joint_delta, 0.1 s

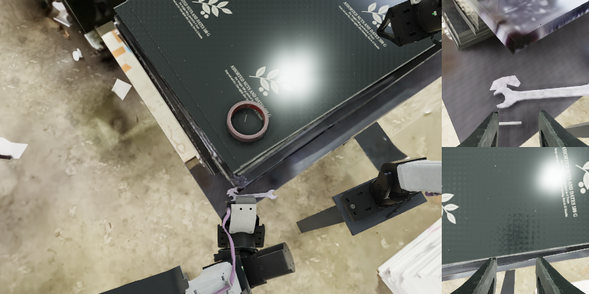R joints -12 74 90 -80 -6 -11, 272 -349 301, 45 2 -89, 2 -100 -1, 29. L joints -96 97 30 1 -50 -62, 102 26 29, 74 -32 -59, -39 -92 1, 30. Camera 25 106 814, 29 -12 -95, -39 -92 0

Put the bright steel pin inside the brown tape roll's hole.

R500500500500500500501 L502507498488487495501
